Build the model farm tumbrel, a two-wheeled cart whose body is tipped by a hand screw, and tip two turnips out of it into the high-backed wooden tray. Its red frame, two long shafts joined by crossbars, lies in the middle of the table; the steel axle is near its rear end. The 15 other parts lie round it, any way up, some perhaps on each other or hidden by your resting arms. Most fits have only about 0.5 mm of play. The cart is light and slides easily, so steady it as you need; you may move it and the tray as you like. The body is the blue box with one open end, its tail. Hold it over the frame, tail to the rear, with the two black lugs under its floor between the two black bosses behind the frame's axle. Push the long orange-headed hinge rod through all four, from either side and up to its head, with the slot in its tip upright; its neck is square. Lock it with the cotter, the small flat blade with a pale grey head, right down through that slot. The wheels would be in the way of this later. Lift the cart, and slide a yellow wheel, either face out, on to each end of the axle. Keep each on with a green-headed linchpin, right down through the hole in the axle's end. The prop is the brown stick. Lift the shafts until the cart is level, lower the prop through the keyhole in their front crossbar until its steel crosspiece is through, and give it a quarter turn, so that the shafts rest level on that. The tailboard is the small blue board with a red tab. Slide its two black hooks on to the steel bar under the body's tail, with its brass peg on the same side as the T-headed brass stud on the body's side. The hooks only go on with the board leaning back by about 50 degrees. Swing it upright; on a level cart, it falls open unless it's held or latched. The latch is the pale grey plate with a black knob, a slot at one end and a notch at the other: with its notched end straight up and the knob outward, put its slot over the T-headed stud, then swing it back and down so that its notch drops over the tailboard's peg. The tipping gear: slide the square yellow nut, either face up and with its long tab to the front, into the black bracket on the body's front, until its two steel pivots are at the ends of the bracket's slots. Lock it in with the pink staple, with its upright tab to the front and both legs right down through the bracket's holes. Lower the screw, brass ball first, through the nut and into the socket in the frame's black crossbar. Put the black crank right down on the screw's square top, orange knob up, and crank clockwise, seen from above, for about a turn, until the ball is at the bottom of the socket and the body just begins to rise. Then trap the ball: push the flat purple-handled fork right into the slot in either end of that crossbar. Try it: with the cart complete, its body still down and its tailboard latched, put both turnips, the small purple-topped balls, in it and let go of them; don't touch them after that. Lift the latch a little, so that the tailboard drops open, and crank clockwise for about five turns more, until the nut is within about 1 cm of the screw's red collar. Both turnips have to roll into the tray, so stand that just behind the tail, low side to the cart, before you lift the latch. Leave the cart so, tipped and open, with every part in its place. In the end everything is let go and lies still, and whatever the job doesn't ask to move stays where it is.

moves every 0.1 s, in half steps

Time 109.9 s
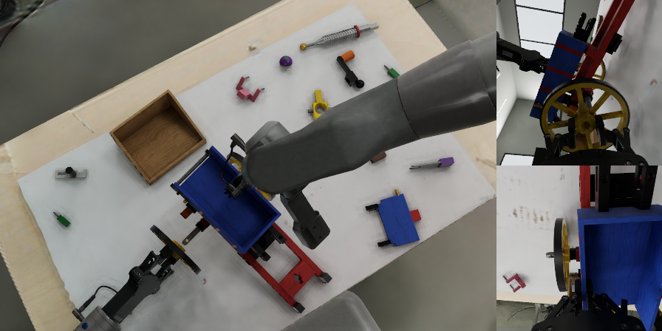C572 R506731318481596519431501428005e585622315 L476745290568499573517598486027e441679202

L500508500498502499490
L501508498
L503508499498502499490e509514495
L503508499496504499490e510516496
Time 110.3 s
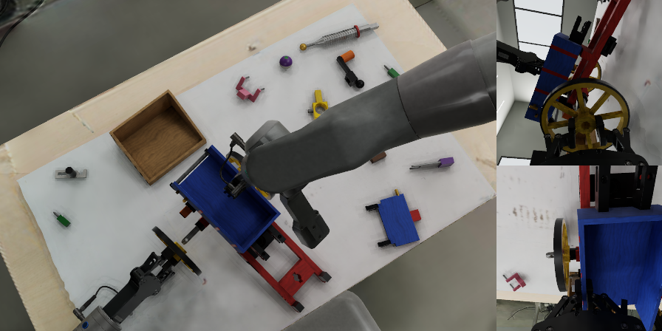C572 R506731319481596519431501428005e585622315 L476746289570499572517597484027e442681202

L497504501
hold
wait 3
L501498503
L500498506
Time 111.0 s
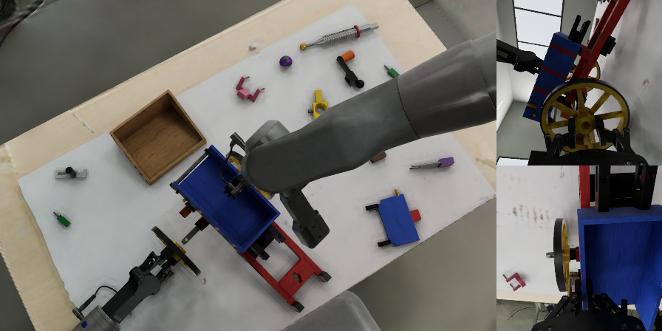C572 R506731319481596519431501428005e585622315 L476747290570500571517597484027e442682202

L502498507
L503498508
L503496508
L505496509e507510494
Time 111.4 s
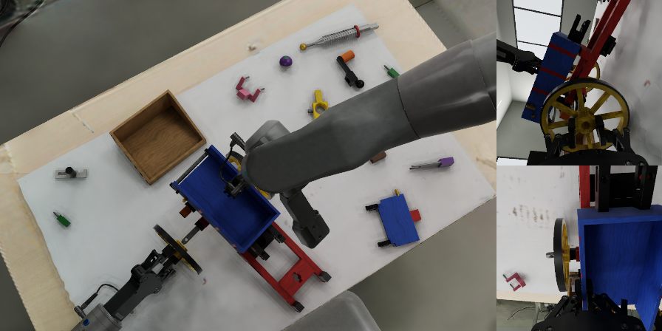C572 R506731319481596519431501428005e585622315 L477747291570500571517597483027e443682202

L505496509e509512495
L504498506
L508500507
L512500509
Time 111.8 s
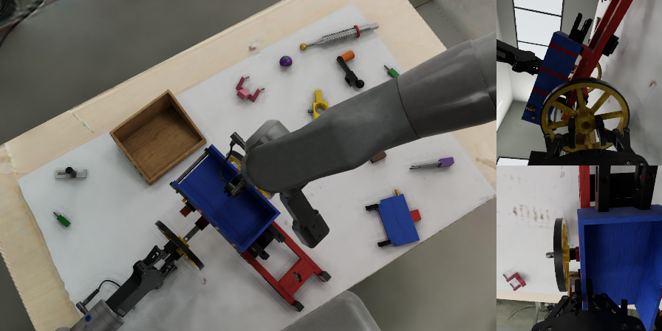C572 R506730319481596519431501428005e585622315 L478746292570500571517597484027e444683202

L510500508
L510500508
L512500509
L510500508
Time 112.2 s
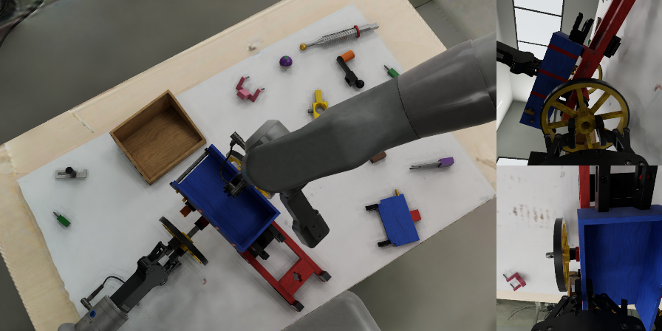C572 R506730319481596519431501428005e585622315 L479746294570500571517597484027e444684202

L510500508e510512497
L511500511e510512497
L510498508
L510500508
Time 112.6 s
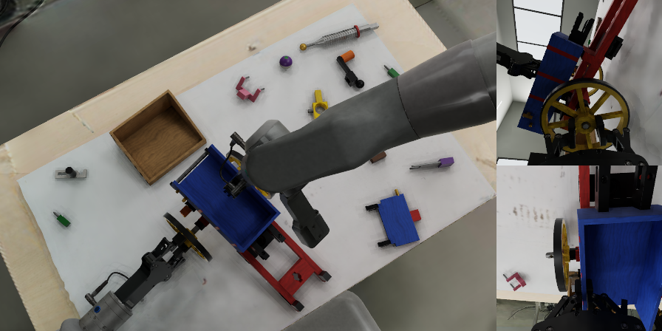C572 R506730319481596519431501428005e585622315 L481746296570500571517597484027e445685202

L510500508
L510500508
L506500507
L508500507
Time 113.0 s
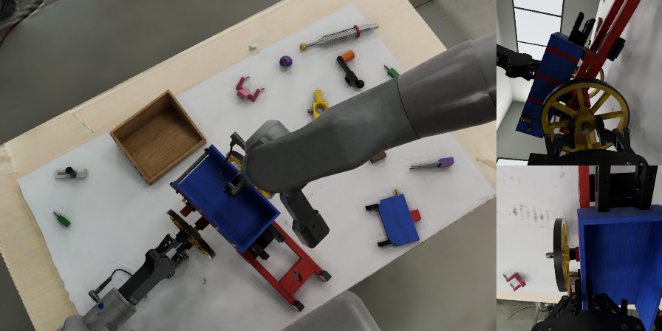C572 R506730319481596519431501428005e585622315 L483746297570500571517597484027e446685203

L508500507
L508500507
L505500504
L503500503
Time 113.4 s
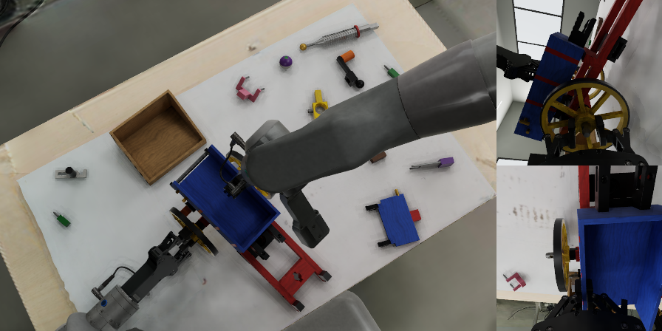C572 R506730319481596519431501428005e585622315 L484746298570499571517597484027e446686203

hold
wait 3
L502500501503500499514
L502500501503500499507
hold
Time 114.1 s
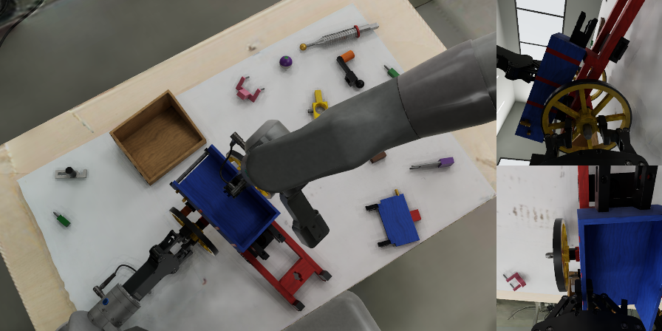C572 R506730319481596519431501428005e585622315 L484746299570498571518597485034e447686204

L497502497
L499502497
hold
R500502500 L494502493
R500506500 L491502490
R499508502 L483502483
